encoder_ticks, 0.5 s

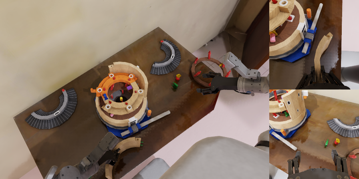R joints 33 122 -97 -117 74 -29 17, 260 -428 221, 75 31 -58, 39 -92 0, 72. L joints -32 51 64 -115 -30 35 -30, 302 0 119, 8 -70 -71, -99 -12 0, 13. Camera 130 48 901, 37 -31 -88, -65 -76 0
2422,3434,949,714,2886,1713,2238,72,1687,2628,2782,742,1707,2447,1711,13

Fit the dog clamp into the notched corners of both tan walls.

2422,3434,949,714,2886,1713,2238,72,1673,2639,2761,708,1685,2479,1706,0
